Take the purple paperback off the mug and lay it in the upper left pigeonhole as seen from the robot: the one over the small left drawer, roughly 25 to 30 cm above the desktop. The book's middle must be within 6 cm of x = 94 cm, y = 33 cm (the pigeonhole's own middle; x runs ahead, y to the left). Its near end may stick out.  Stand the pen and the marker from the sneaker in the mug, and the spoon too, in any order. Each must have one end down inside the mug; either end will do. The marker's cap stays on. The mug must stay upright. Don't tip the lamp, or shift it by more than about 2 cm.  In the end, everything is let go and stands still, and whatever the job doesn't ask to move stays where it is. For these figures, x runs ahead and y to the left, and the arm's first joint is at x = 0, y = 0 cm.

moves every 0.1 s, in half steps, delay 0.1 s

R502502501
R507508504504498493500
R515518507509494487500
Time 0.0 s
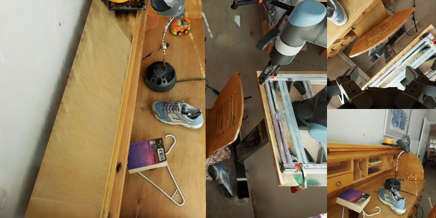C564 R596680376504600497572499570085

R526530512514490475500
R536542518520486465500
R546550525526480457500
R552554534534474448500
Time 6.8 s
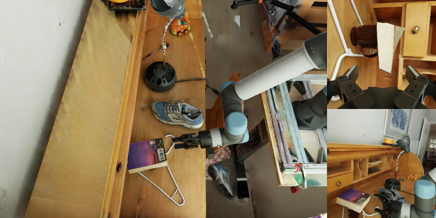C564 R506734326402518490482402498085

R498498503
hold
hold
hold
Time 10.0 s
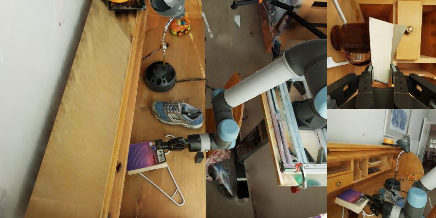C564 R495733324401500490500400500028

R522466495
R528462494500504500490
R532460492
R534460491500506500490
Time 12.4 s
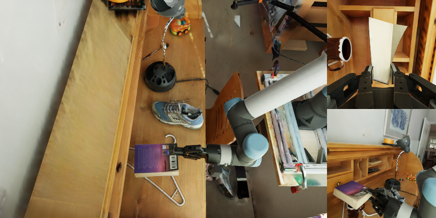C564 R508710312400502507498400500028

R495442482500510504490
R489444483500510504490
R485444486499510502490
R480444487499508502490
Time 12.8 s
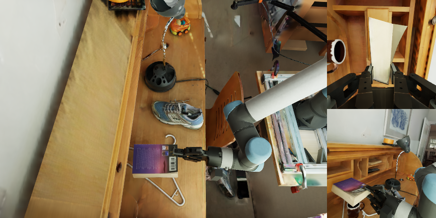C564 R508705309401501511499400500028

R476446489499508502490
R473446490499506502490
R473448490499506502490
R472450491499506502490
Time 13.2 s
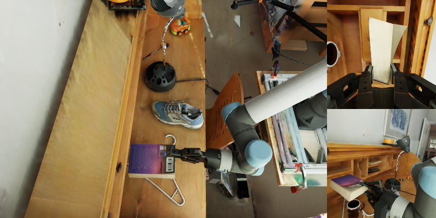C564 R505700307401501514499400500028

R470454490499506502490
R470454490499506502490
R470456490501506503490
R477464495
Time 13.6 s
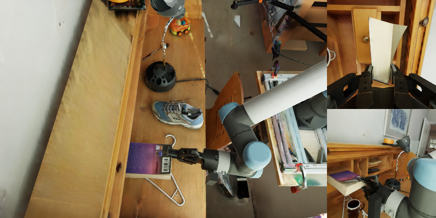C564 R502695306401501516499400500028

R485474497
R491482499
R494488501
R496492502
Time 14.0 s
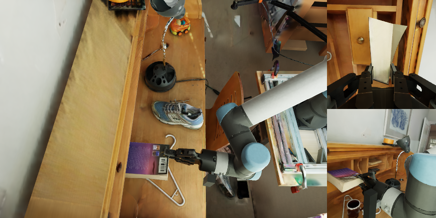C564 R500692305402500518499400500028

R498494503
R499496502
hold
hold
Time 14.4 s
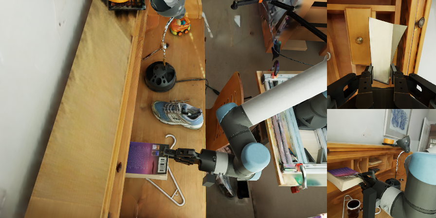C564 R500691305402500518500400500028

hold
R490500505
R478500507
R469502511498500503490
R461504513
R457504511
R455504511
